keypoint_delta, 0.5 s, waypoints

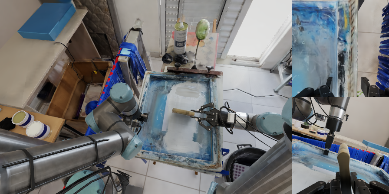R 140 700 328, -94 16 30, 23 -35 91, 23. L -142 746 328, 1 100 7, -98 0 17, 57. Camera 775, -11 84 53, 99 13 0

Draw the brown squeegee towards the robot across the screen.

R492503473504488521493504479 L500500499505500502496499502
